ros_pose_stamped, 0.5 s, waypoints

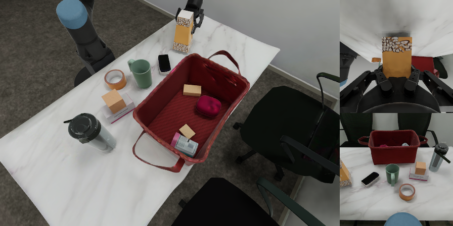R 335 370 100, 29 -84 -46, 94 33 -1, 70. Camera 770 -222 603, -31 33 -89, 74 67 -1
pose: {position: {x: 0.3352, y: 0.3704, z: 0.0998}, orientation: {x: 0.491, y: 0.699, z: -0.303, w: 0.422}}
gripper: {position: 0.0698}

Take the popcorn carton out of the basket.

pose: {position: {x: 0.3327, y: 0.3724, z: 0.0973}, orientation: {x: 0.487, y: 0.697, z: -0.302, w: 0.430}}
gripper: {position: 0.0696}
